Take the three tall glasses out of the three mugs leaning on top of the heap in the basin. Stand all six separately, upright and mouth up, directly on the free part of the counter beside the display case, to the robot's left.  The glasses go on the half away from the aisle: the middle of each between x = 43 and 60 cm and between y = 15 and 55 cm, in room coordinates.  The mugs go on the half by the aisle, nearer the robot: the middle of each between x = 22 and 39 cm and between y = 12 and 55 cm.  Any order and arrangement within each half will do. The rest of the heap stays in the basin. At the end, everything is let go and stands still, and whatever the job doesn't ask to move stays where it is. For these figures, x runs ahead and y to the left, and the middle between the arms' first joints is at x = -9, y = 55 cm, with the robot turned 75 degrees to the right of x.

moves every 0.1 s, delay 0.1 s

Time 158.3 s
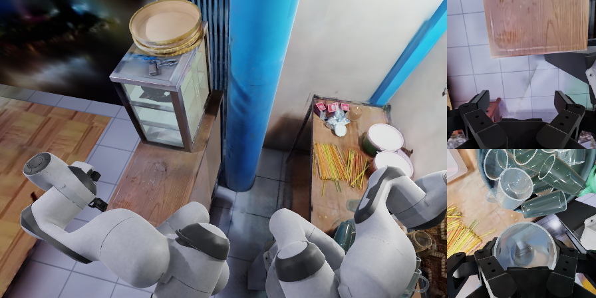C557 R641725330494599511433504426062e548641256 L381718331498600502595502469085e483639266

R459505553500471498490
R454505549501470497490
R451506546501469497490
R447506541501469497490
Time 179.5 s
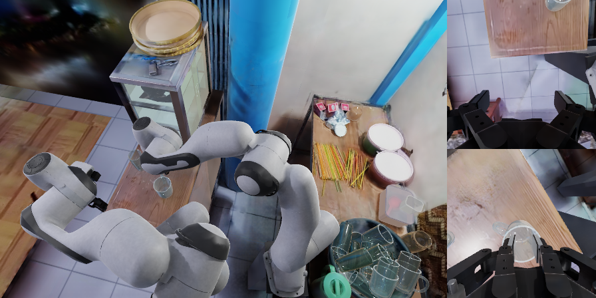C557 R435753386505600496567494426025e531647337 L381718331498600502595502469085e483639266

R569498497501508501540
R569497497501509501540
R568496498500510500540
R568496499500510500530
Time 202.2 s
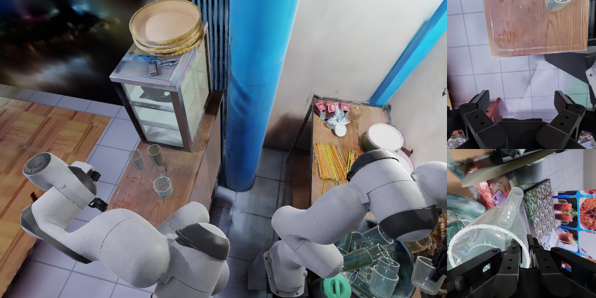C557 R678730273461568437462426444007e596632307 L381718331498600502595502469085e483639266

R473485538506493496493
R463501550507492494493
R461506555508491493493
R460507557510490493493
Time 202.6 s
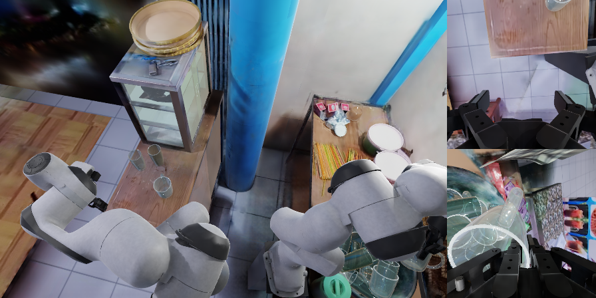C557 R667725292473576441464435433007e581628296 L381718331498600502595502469085e483639266

R459506556510491493493
R460506556510491493493
R461506557509491493493
R460506557509491493493
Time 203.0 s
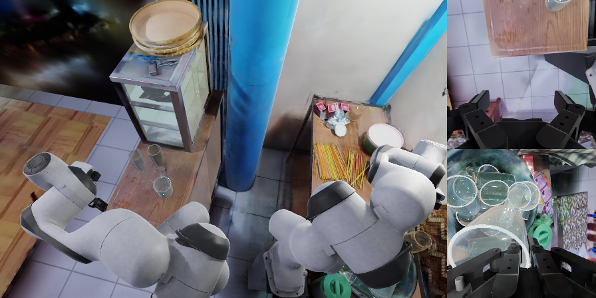C557 R651727317490586450469449420007e567628284 L381718331498600502595502469085e483639266

R461505556510491493493
R459505554510491494493
R456506552510491495493
R451508549509490496493
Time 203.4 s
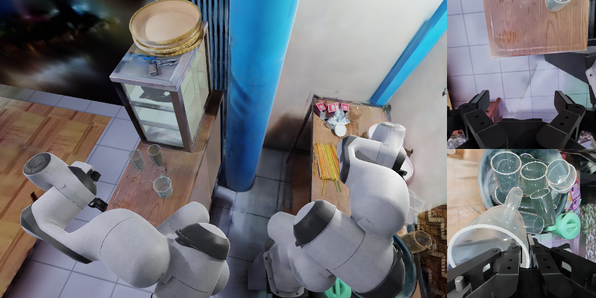C557 R634729341505592462478464409007e562629276 L381718331498600502595502469085e483639266

R448508546509490497493
R444507540509490499493
R443507538509489500493
R439508532509489501493
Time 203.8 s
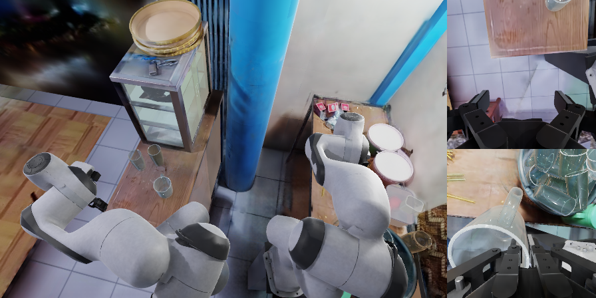C557 R612732361514596476493476403007e561631272 L381718331498600502595502469085e483639266

R437510529508489502493
R435510523507489503493
R435509521507490504493
R434509520507490505493
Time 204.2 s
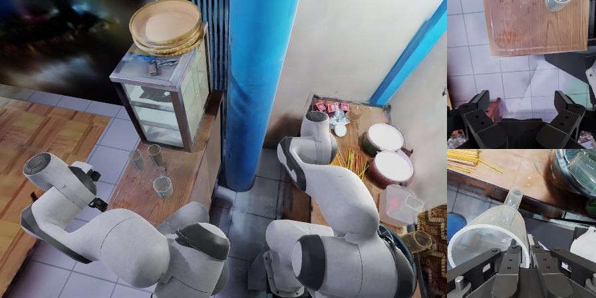C557 R589735372514598487510486401007e563632268 L381718331498600502595502469085e483639266

R434508520506490505493
R433509519505492504493
R433509520504493505493
R433507519503494505493
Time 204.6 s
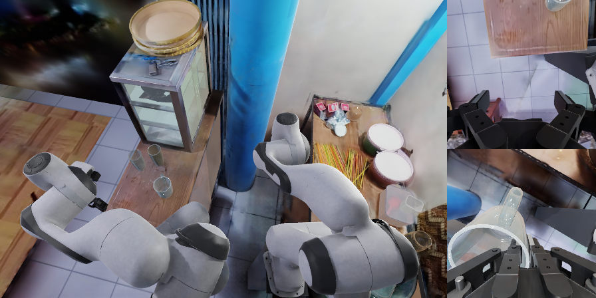C557 R557739382508600499527497404007e566630273 L381718331498600502595502469085e483639266

R433506519503494506493
R432506518502495505493
R432506517501497506493
R433505517500498506493
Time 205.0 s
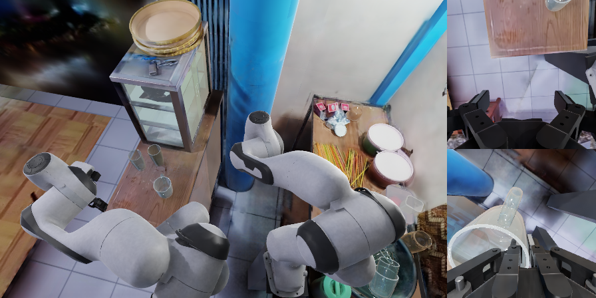C557 R528741390500600503536503407007e565627287 L381718331498600502595502469085e483639266

R432505518500498506493
R432506516500499505493
R431506517500500505493
R432505517499501504493
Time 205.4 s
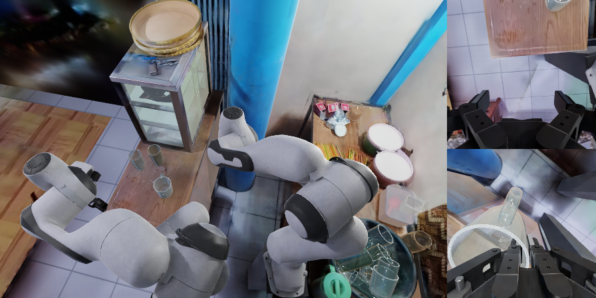C557 R499744397492600503539506408007e559627305 L381718331498600502595502469085e483639266

R432504518499502504493
R431505517499503504493
R432505517499504504493
R433506517498504503493
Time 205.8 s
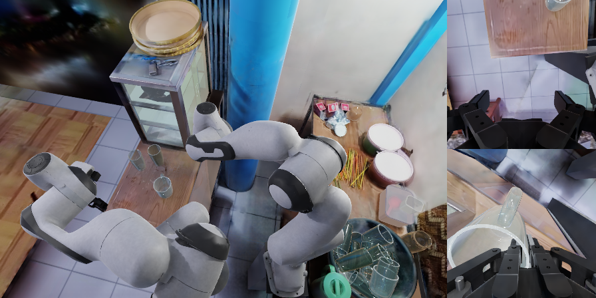C557 R470746404486599502536507407007e550633324 L381718331498600502595502469085e483639266

R432507518498504503493
R443518514498504503493
R455529512499503503493
R476545508
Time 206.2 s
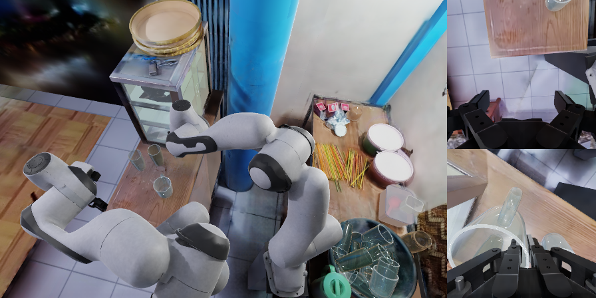C557 R445752410482598500531506405007e540644340 L381718331498600502595502469085e483639266

R487553507
R496554503
R497549502
R498534502
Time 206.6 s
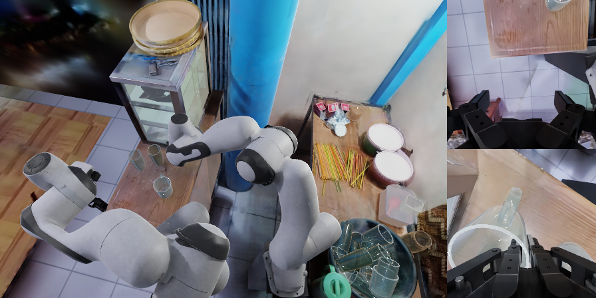C557 R440774411481598500531506405007e533654349 L381718331498600502595502469085e483639266

R498523502
R498512503
R498509502
R498505501
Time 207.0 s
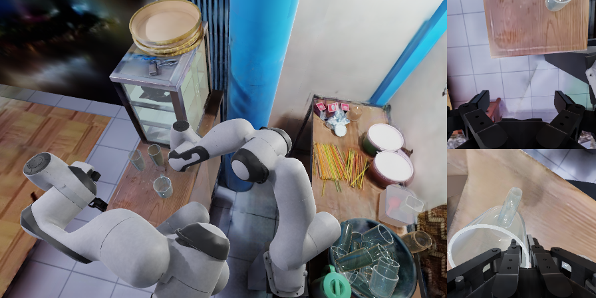C557 R440783412481598500531506405007e530659352 L381718331498600502595502469085e483639266

R499505500
R500505500
R499505500
R499505500
R499505500
R499505500
R500505500
R500503500500501500517
R500500500500501500517
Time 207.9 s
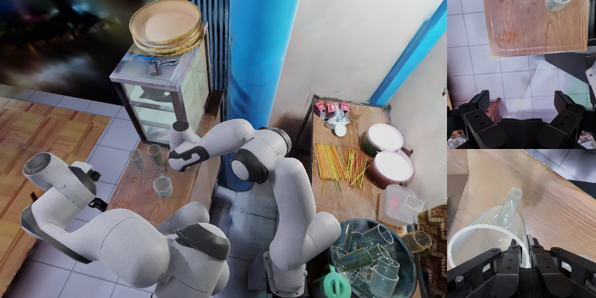C557 R440783412481598500531506405007e530659352 L381718331498600502595502469085e483639266

R500500500500501501517
R500499500500501501514
R501493500499501501505
R502486499
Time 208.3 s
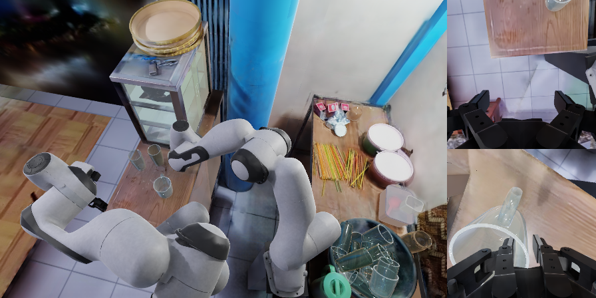C557 R440783412481598501530507405024e530659351 L381718331498600502595502469085e483639266

R504468499
R506456498
R518447495500501499500
R528447493500502499500
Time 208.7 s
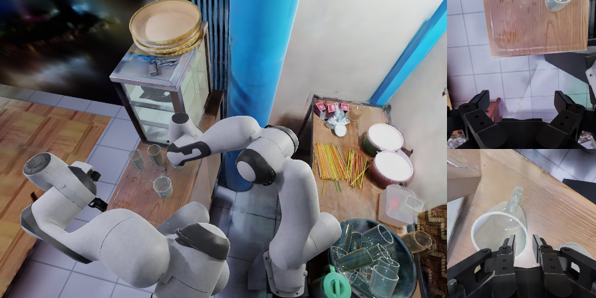C557 R442768412481598501530506405024e535651346 L381718331498600502595502469085e483639266

R546463489499504499509
R558477486499505498509
R567492484500506498540
R566495483501506498540
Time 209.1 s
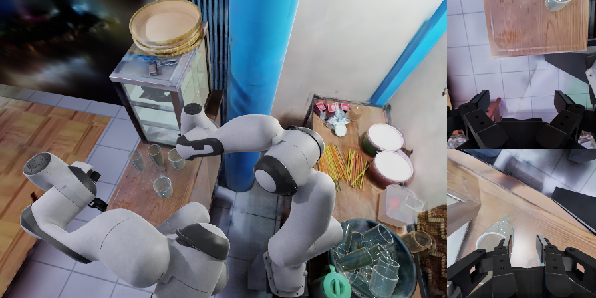C557 R462753408485599501524505403034e546638333 L381718331498600502595502469085e483639266

R567496482500506498540
R568496483500507498540
R568495484501508498530
R568495483501509497521
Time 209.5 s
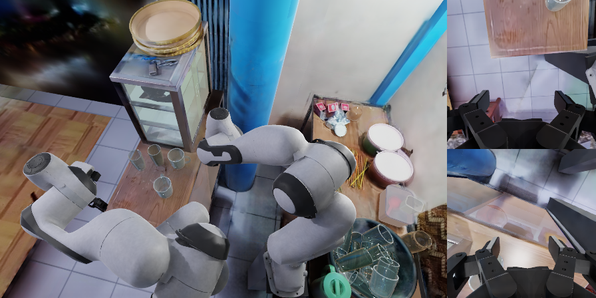C557 R491751400490599503515504401069e555629315 L381718331498600502595502469085e483639266

R567495483500511497511
R568495485499511497500
R569495485500512497500
R568496484500513497500
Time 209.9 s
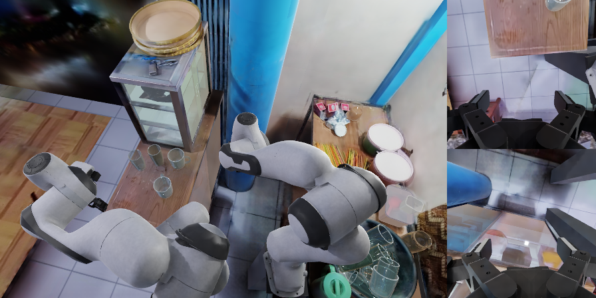C557 R516748394495600503501504400085e562626298 L381718331498600502595502469085e483639266

R568495483500514496500
R568494483499515496500
R568493483499516496500
R568494482499517496500
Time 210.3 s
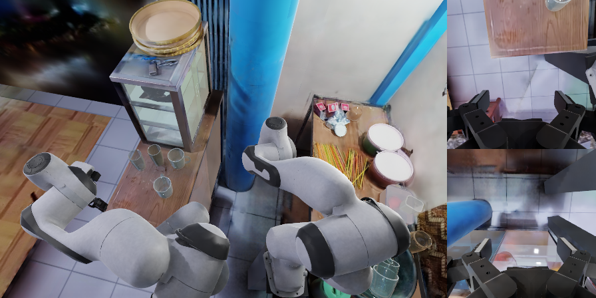C557 R549745385501600503477503403085e565629279 L381718331498600502595502469085e483639266

R567494482498519496500
R567493481498519496500
R567491481497520496500
R567491480497521496500
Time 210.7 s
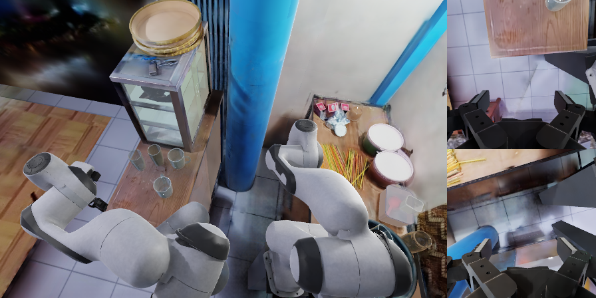C557 R578742376507600498451502413085e561632269 L381718331498600502595502469085e483639266

R565492478497521496500
R565493477497521497500
R562494470496521497500
R562496467496522497500
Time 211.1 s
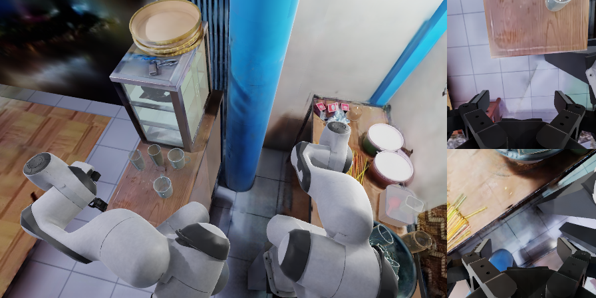C557 R605739365510599491425501434085e555633269 L381718331498600502595502469085e483639266

R558498463495522497500
R556500460495521498500
R552502455495521498500
R549503452495520499500
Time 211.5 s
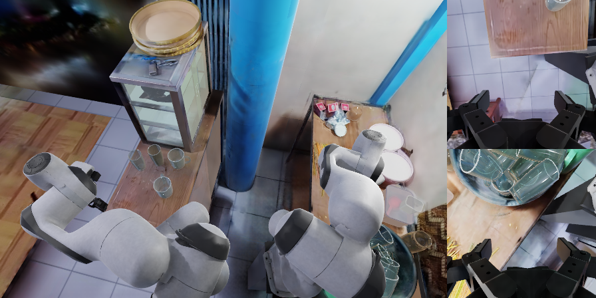C557 R629737347508598481408500462085e553631275 L381718331498600502595502469085e483639266

R544506448494520499500
R543506447494520499500
R542507446494519499500
R542507446495519500500
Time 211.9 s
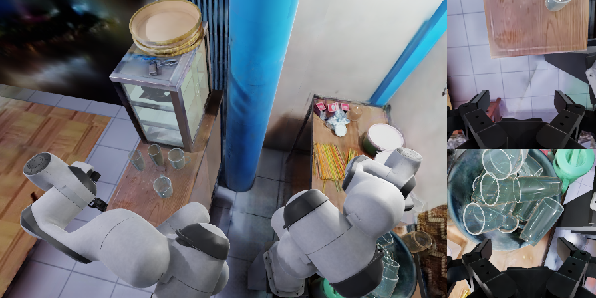C557 R647739324502596471400499492085e556629282 L381718331498600502595502469085e483639266

R540509448495518500500
R538511450495517500500
R526521462496512499500
R516530472498508499500
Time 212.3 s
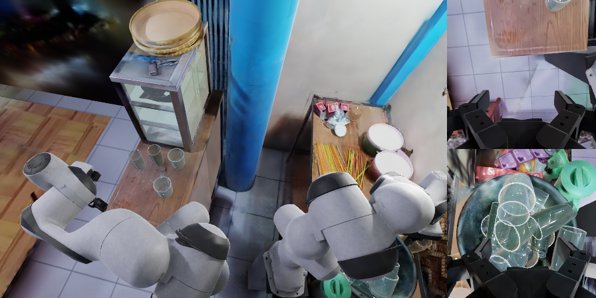C557 R662743301493593464402499518085e567627290 L381718331498600502595502469085e483639266

R504528486499503499500
R501520492
R500507499
R500503500
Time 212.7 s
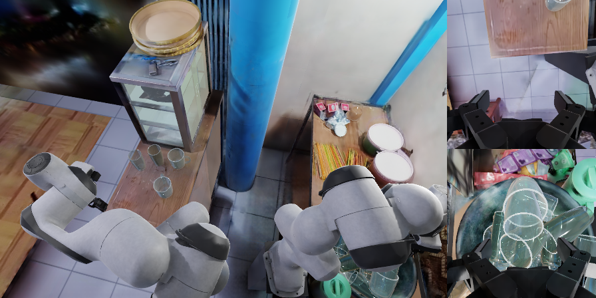C557 R664753295491593463403500522085e574627293 L381718331498600502595502469085e483639266

hold
hold
hold
hold
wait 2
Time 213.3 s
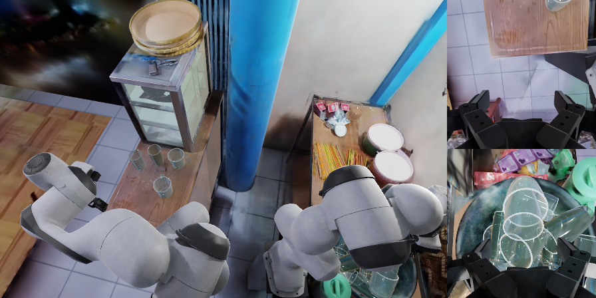C557 R665753295492593463403500522085e575627293 L381718331498600502595502469085e483639266

hold
hold
R499505497
R498509494
R497519486
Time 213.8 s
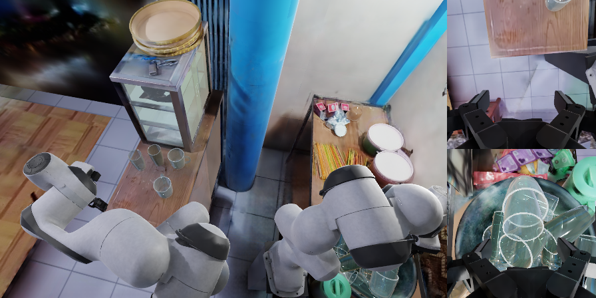C557 R664754294492593463403500523085e575627294 L381718331498600502595502469085e483639266

R497525481
R497527480
R498523484
R499514490
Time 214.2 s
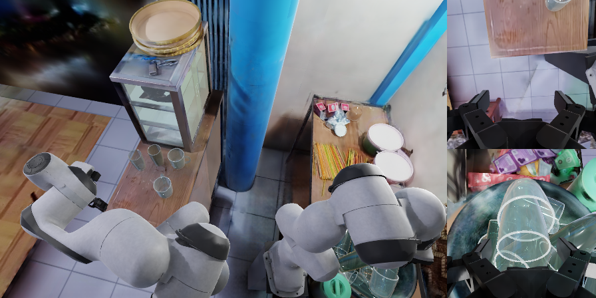C557 R662764287491593463403500523085e580627295 L381718331498600502595502469085e483639266

R499509493
R500503497501500500460
R500500499501500500460
R500499500500500500460
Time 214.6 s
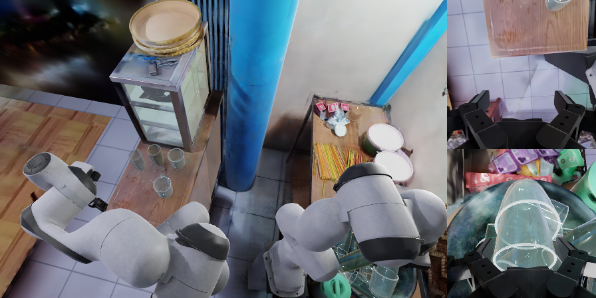C557 R662768284492593464403500523077e583628296 L381718331498600502595502469085e483639266

R500499500500500500460
R500499500500500500460
R500499500500500500460
R500494504500500500460
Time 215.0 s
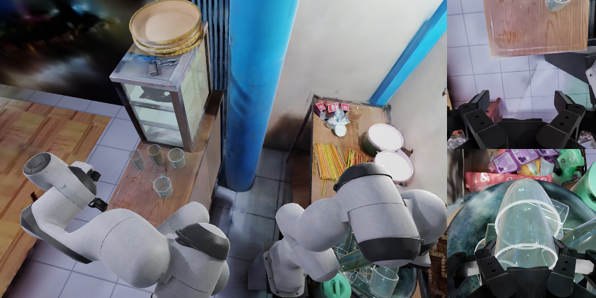C557 R662768284492593464403500523061e582628296 L381718331498600502595502469085e483639266

R500489508
R502477521
R505470530
R507462537
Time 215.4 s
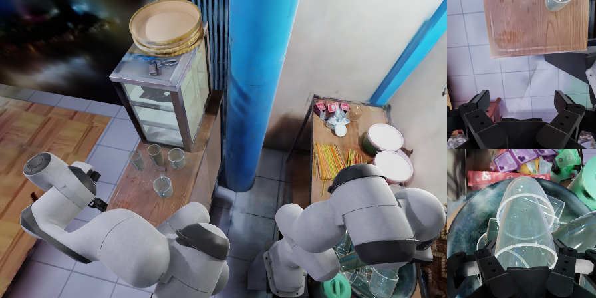C557 R663761290492593464403500522061e579627294 L381718331498600502595502469085e483639266

R507460537
R506458525
R506457515
R504468504
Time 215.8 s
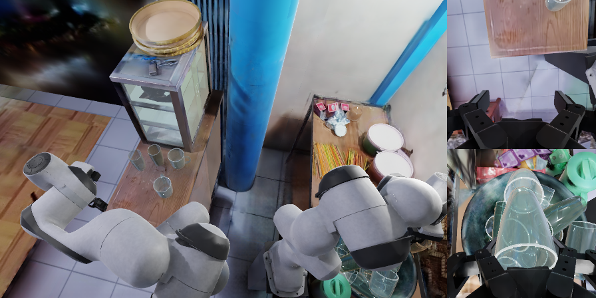C557 R666744303492593464403501523061e573627293 L381718331498600502595502469085e483639266

R502480503
R499494502
R500498501
hold
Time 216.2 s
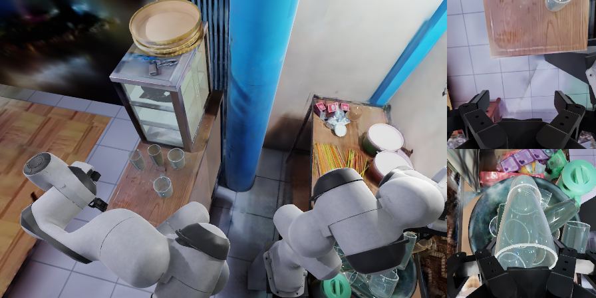C557 R667737304492593464403500523061e570627292 L381718331498600502595502469085e483639266

hold
R496500505501499500490
R491500511501497500490
R480500524502494499490
R472500533503492498490
